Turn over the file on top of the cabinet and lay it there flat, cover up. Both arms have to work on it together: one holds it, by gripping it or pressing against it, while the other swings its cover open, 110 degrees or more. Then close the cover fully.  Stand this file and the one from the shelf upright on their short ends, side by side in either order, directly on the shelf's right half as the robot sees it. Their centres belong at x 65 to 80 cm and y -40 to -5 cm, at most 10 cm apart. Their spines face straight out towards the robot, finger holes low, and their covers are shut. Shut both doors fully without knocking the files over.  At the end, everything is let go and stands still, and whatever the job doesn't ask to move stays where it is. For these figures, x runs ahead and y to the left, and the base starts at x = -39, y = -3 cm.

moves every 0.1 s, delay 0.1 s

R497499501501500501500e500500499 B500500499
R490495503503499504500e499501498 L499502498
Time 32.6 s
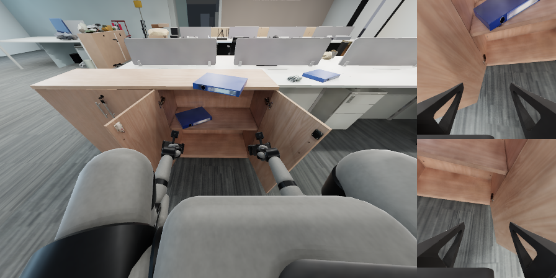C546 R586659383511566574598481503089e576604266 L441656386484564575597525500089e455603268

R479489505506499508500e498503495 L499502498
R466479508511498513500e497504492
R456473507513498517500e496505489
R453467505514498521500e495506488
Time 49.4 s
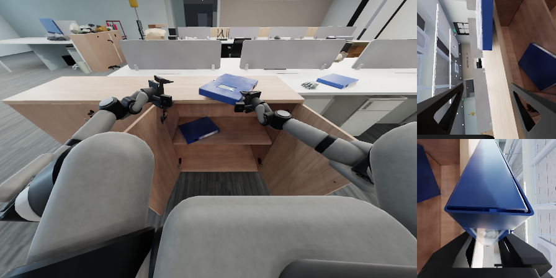C546 R540572401452501588501400501037e604564282 L457562391563521575486598484089e415564270

R499506501
R501503501
R502501501
hold
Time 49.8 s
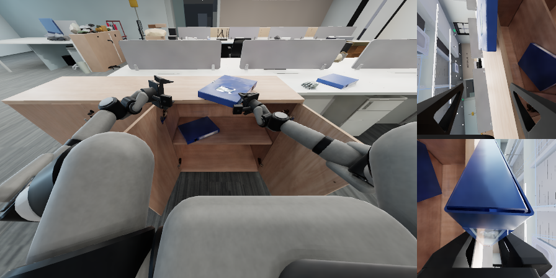C546 R540574401452501588499400501037e603565283 L457562391563521575486598484089e415564270

hold
hold
hold
hold
hold
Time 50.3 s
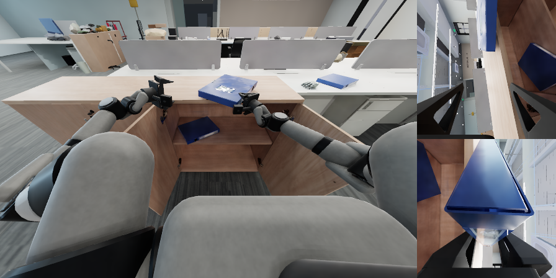C546 R540574401453500588500400499037e603566283 L457562391563521575486598484089e415564270

hold
hold
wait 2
R500505499
R500510500
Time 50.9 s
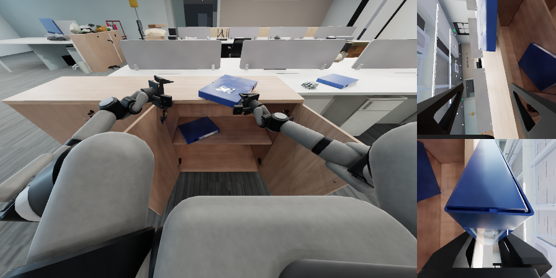C546 R540574401453499588500400499037e603566283 L457562391563521575486598484089e415564270

R499513500
R499513500
R499507499499500500524e497511497
R498502499499499500524e498509497
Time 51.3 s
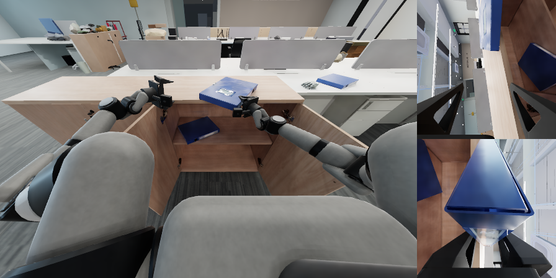C546 R541578402454499589500400499037e602568283 L457562391563521575486598484089e415564270

R498501499499499500522
R498505498498499499505
R498505498
R499505499
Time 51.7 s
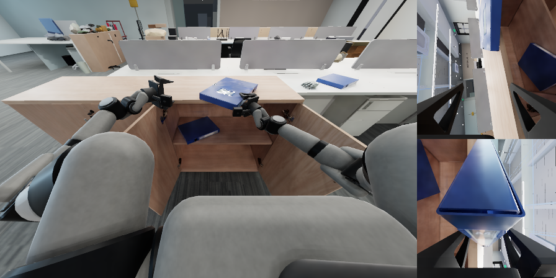C546 R541577402454498589500400498059e602569282 L457562391563521575486598484089e415564270

R500504499
R506504489 L507501507501500502500
R511503480 L515502513502500503500
R517503472 L522501519504500504500
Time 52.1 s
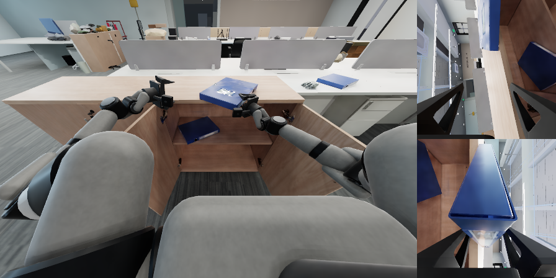C546 R540577397452499588499400499059e604569279 L459563393562522575483597485089e417564273

R522504469 L524499523505500504500
R520503471e520497472 L521497523504499503500
R513507480500508500500e509510477 L524496523505499503500
R503514484499513500500 L525496525506499504500
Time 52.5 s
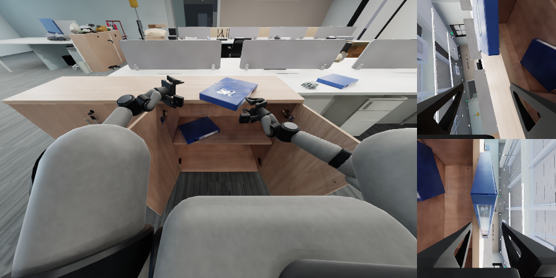C546 R549576388457498590499400497059e610568271 L468565401560524576476596489089e423566281

R494519484498511501500 L525497523505500503500
R496513490499509501500 L521496520505500503500
R498507494500508501500e492519494 L516495517505499502500
R496505495500507501500e491519494 L514496514503499501500
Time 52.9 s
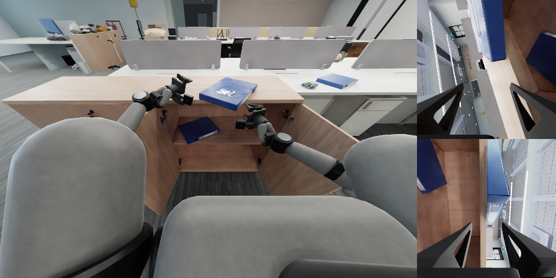C546 R547582383469499595499400499059e609573267 L476566409559523578470595495089e430566288

R497507495499506501500 L511497511502499501500
R499506497499505501500 L508497509503499501500
R498502498500503501500 L505496506
R497503499 L504498505
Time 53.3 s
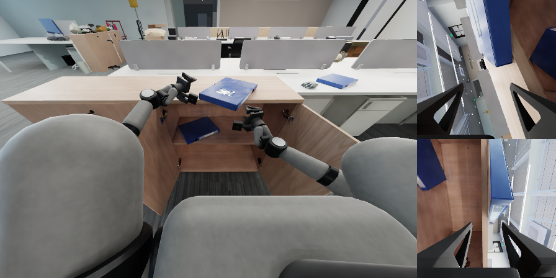C546 R546584382476499597500400499059e607577266 L480566412558522578468595497089e433566291

R496505500500502500500 L504498506501500500500
R496506501 L505498506502500501500
R496507502499502500500 L506497506
R498507503e492511499 L506497505502500500500
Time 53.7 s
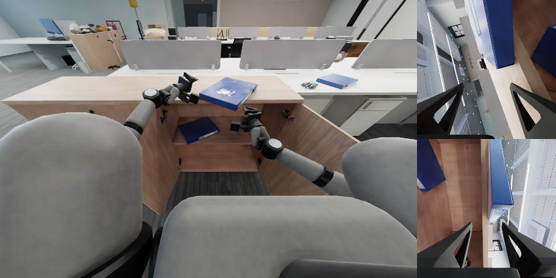C546 R544585382477499597500400498059e605579266 L482566415557523579467594497089e435565293

R499505501e494509498 L504498503
R501503500 L502497501
L500498501
L499498501
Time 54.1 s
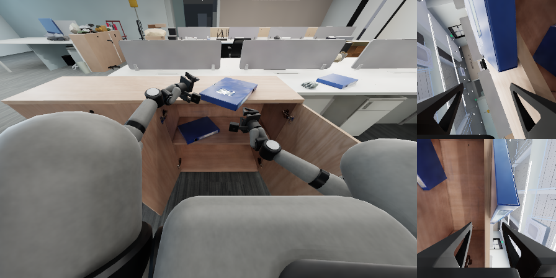C546 R544586382478499598500400499059e604581266 L483566415557522579466594498089e436565294

L500498500
hold
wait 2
R497501503 L507501504500499500500
R494501505500499500500 L515501508500498500500
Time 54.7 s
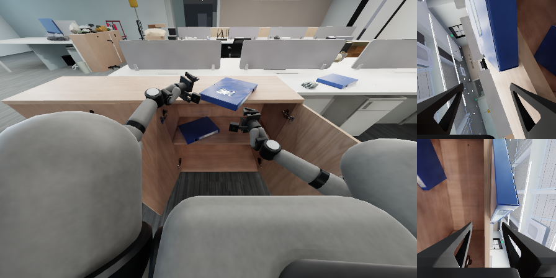C546 R544587382479499598500400499059e604582266 L483566416557522579467594498089e437565294

R492501506 L521500505
R492499506501498500500 L519498501
R494500504 L511497498
R498500502 L510494496
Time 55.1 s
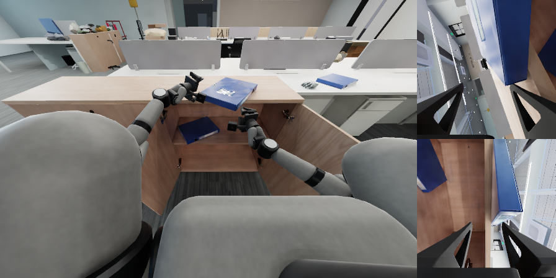C546 R542587384477499597500400499059e602583268 L490565417556521580467594499089e439566295

L506490496
L504489497
L503486497
L502484498
